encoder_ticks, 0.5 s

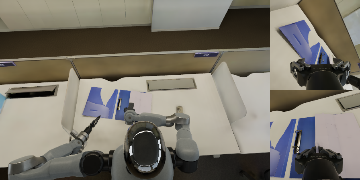R joints -20 76 -54 95 103 4 80, 494 60 53, 59 3 -81, -17 -97 -16, 9. L joints 145 -7 -45 -111 -128 -21 26, 391 320 113, 84 -38 -39, 12 -57 82, 101. Camera -108 33 1344, 52 -2 -85, -5 -100 0
1823,2918,1432,3124,3225,2088,2956,9,3694,1966,1538,785,589,1813,2342,101

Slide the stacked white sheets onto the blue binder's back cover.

1825,3016,1412,3008,3223,2124,2911,0,3694,1966,1538,785,589,1813,2342,102
